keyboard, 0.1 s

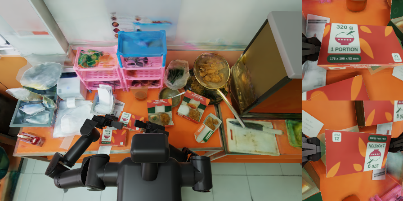R -53 1256 366, -41 86 31, 27 -21 94, 0. L -255 1250 421, 31 88 35, -26 44 -86, 0. Camera 1300, 0 91 42, 100 0 0

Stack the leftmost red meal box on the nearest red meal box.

R> r7 s1 L> r7 s1
